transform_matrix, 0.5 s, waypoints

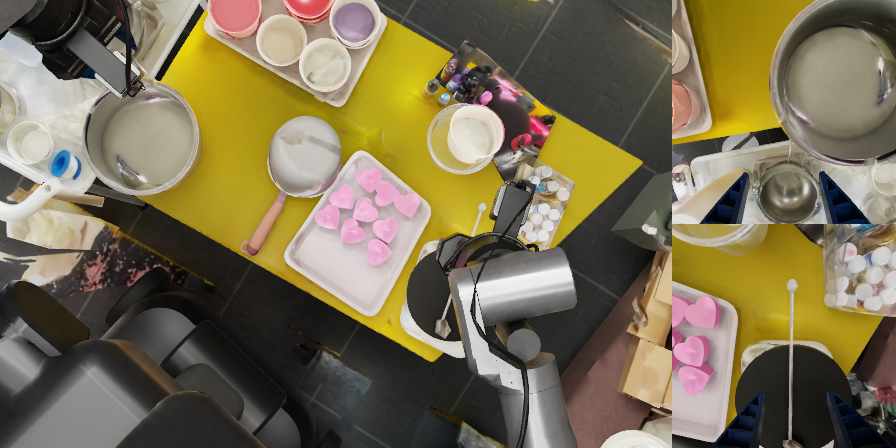R 450 -123 144, 12 6 -99, 43 -90 0, 43. L 314 416 177, 10 -29 -95, -99 -5 -9, 46. Camera 321 17 1287, 3 3 -100, 69 -73 0
right matrix: 0.896 0.427 0.123 0.450 0.423 -0.904 0.058 -0.123 0.137 0.000 -0.991 0.144; gripper: 0.043
left matrix: 0.017 -0.995 0.100 0.314 -0.957 -0.045 -0.288 0.416 0.291 -0.091 -0.952 0.177; gripper: 0.046

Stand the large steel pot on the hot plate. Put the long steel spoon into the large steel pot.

right matrix: 0.896 0.426 0.124 0.453 0.422 -0.905 0.058 -0.122 0.137 0.000 -0.991 0.138; gripper: 0.042
left matrix: -0.166 -0.985 -0.046 0.335 -0.946 0.173 -0.274 0.340 0.278 -0.002 -0.961 0.133; gripper: 0.045
